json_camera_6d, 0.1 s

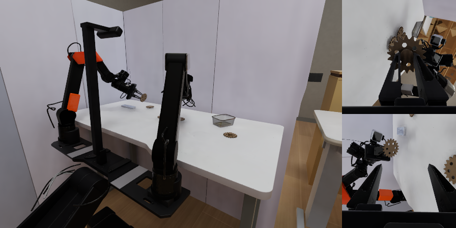R -38 -88 960, -58 5 81, 25 96 12, 72. L -188 -111 1064, 89 45 -2, 43 -88 -21, 19. Camera 306, 0 -96 -28
{"right": {"position": [-0.038, -0.088, 0.960], "rotation": [0.776, -0.273, 0.568, 0.251, 0.961, 0.118], "gripper": 0.072}, "left": {"position": [-0.188, -0.111, 1.064], "rotation": [0.110, -0.178, 0.978, 0.435, -0.876, -0.209], "gripper": 0.019}}

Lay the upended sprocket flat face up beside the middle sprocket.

{"right": {"position": [-0.060, -0.099, 0.964], "rotation": [0.864, -0.041, 0.502, 0.011, 0.998, 0.062], "gripper": 0.073}, "left": {"position": [-0.154, -0.113, 1.046], "rotation": [0.144, -0.111, 0.983, 0.317, -0.936, -0.152], "gripper": 0.000}}
